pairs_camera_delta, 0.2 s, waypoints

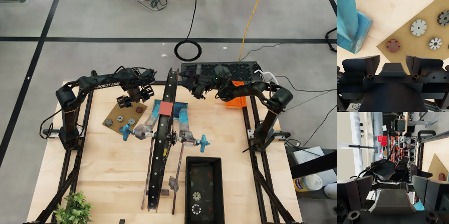R 57 -158 976, -99 -14 5, -1 41 91, 65. L -160 -44 1078, -1 41 91, -91 38 -17, 53. Camera 1033, 1 -42 -91

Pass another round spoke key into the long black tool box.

R: position x=+0 y=+0 z=+0 rotation rx=+0.1 ry=+0.0 rz=+0.1 grip=+1 | L: position x=+1 y=+4 z=+4 rotation rx=+0.2 ry=-0.1 rz=-0.1 grip=+1
